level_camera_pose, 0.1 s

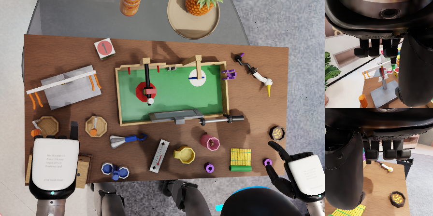R 461 742 -179, -10 92 39, 16 40 -90, 73, tips -31 -52 210, -31 -142 218, -11 -72 124, 12 -75 124, 33 -86 130. L -86 657 -100, 6 93 36, 16 -37 92, 63, tips 3 62 203, 4 143 210, 10 76 122, 32 81 120, 54 87 122. Camera 1016, 18 98 -5, 98 -18 0
R615685205490592539516540410073t500500500i500500500m500500500r500500500l500500500 L478664225506593536516463592063t500500500i500500500m500500500r500500500l500500500

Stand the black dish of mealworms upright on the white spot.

R612687213486588546521548415068 L481661228508591540517459590059
